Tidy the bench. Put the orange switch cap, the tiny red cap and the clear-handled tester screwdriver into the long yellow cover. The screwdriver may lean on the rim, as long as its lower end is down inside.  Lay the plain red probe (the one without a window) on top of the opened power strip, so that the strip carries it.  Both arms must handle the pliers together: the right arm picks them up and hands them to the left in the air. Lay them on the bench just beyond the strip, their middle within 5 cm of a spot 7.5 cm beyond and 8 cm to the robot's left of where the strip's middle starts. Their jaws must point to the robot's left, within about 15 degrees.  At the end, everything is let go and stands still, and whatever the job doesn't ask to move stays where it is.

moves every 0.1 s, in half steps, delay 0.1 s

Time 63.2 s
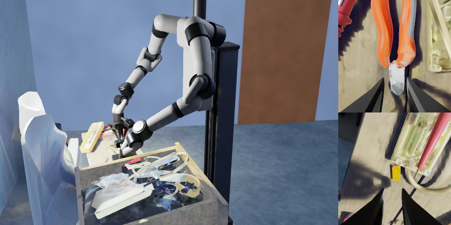C520 R441701703510599490428500431024e478606775 L453703621486593535593500538031e532602609

R498508499
R496508499
R494510498
R496508499
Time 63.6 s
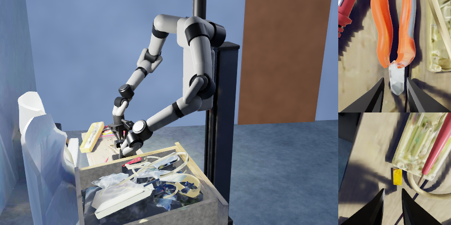C520 R442704703510599490428501430024e478607774 L453703621486593535593500538031e532602609

R499504497
R496504499
R496506499
R497508501
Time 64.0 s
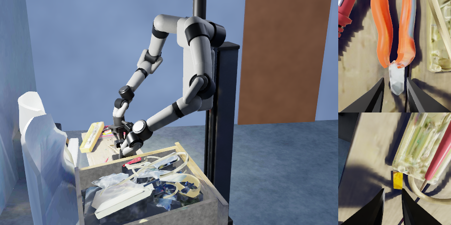C520 R442705703510599490428501430024e479608773 L453703621486593535593500538031e532602609

R497508501
R500500500
hold
R499498502
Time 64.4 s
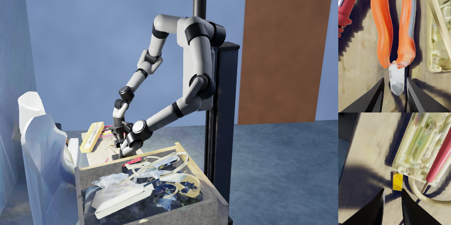C520 R442706703511599490429501430023e479609773 L453703621486593535593500538031e532602609

R497496501
R499494502
R499494504
R497494501
R496494500
R496494500
